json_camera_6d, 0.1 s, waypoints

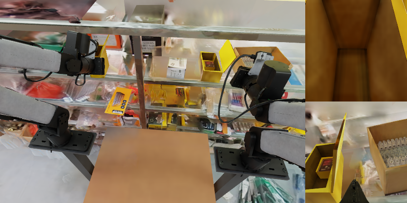R 327 -120 639, 4 -60 80, 98 18 9, 0. L -242 -151 733, 4 -17 98, 100 5 -3, 61. Camera 851, 0 -65 -76
{"right": {"position": [0.327, -0.120, 0.639], "rotation": [0.198, -0.778, -0.596, 0.979, 0.182, 0.087], "gripper": 0.000}, "left": {"position": [-0.242, -0.151, 0.733], "rotation": [0.041, -0.984, -0.172, 0.998, 0.047, -0.030], "gripper": 0.061}}

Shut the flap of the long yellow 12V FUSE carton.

{"right": {"position": [0.327, -0.120, 0.639], "rotation": [0.199, -0.779, -0.595, 0.979, 0.184, 0.087], "gripper": 0.000}, "left": {"position": [-0.242, -0.156, 0.732], "rotation": [0.029, -0.979, -0.199, 0.999, 0.036, -0.031], "gripper": 0.055}}
